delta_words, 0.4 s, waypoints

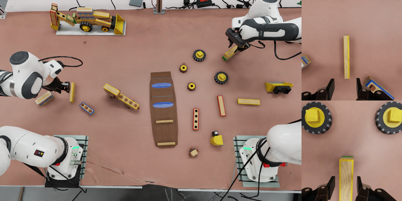R 479 959 647, -4 100 -4, -59 0 81, 44. L -511 931 367, 0 100 1, 100 0 5, 44. Camera 1057, -2 95 31, 100 3 0

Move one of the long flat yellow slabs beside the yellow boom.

R close 1 L left 1 down 32 away 1 tipaway 0
